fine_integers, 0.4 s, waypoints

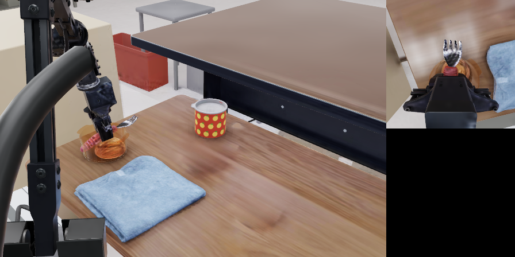R 255 256 43, 14 -5 -99, -33 -94 0, 25. Camera -120 -294 418, 65 57 -50, 66 -75 0
25519,25600,4264,30645,-5171,2248,2491

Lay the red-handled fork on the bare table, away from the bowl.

26413,25354,6231,30733,-5119,1993,0
